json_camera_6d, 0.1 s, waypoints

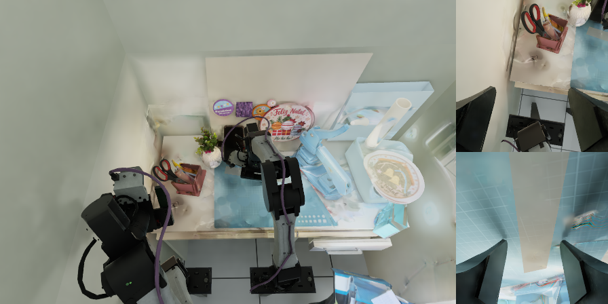R 143 91 1071, 4 52 85, 17 -85 51, 63. L -204 136 662, -12 -41 90, 99 -14 6, 87. Camera 985, -2 -51 -86
{"right": {"position": [0.143, 0.091, 1.071], "rotation": [-0.985, -0.125, 0.118, 0.168, -0.846, 0.506], "gripper": 0.063}, "left": {"position": [-0.204, 0.136, 0.662], "rotation": [-0.105, -0.900, -0.423, 0.988, -0.145, 0.061], "gripper": 0.087}}

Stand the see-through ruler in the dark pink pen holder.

{"right": {"position": [0.143, 0.090, 1.073], "rotation": [-0.985, -0.134, 0.105, 0.168, -0.857, 0.488], "gripper": 0.063}, "left": {"position": [-0.204, 0.135, 0.663], "rotation": [-0.112, -0.900, -0.421, 0.986, -0.153, 0.065], "gripper": 0.087}}
